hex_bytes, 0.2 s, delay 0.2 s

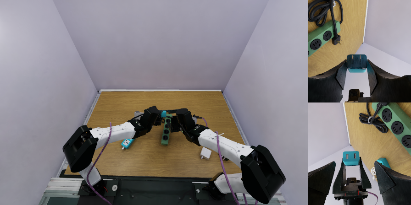R 74 651 472, -20 53 83, 1 84 -54, 81. L 20 658 499, 24 50 83, 2 -86 51, 40. Camera 828, -2 74 67, 100 3 0

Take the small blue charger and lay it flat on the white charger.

7E280683D7FC7F87F9014800800800800800800B18
